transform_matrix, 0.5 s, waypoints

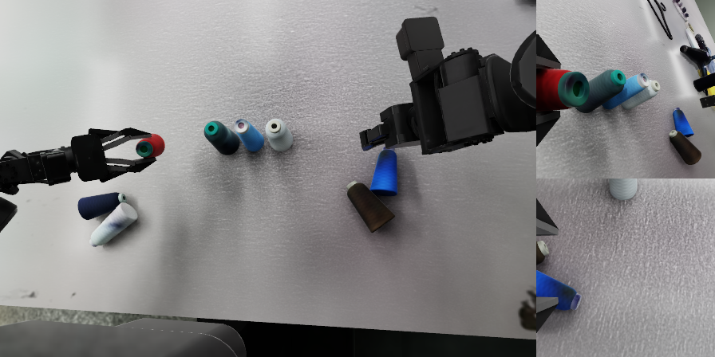R 307 -296 120, 5 26 -96, 16 -95 -25, 58. L 304 141 128, 29 -77 -57, -92 -7 -37, 39. Camera 150 -199 698, 16 17 -97, 1 -98 -17
right matrix: 0.986 0.158 0.049 0.307 0.140 -0.954 0.264 -0.296 0.088 -0.253 -0.963 0.120; gripper: 0.058
left matrix: -0.250 -0.925 0.287 0.304 -0.634 -0.068 -0.770 0.141 0.732 -0.374 -0.570 0.128; gripper: 0.039

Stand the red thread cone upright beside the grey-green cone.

right matrix: 0.985 -0.074 -0.159 0.304 -0.059 -0.994 0.094 -0.318 -0.165 -0.083 -0.983 0.115; gripper: 0.060
left matrix: 0.070 -0.902 0.426 0.314 -0.415 -0.414 -0.810 0.124 0.907 -0.120 -0.404 0.123; gripper: 0.000
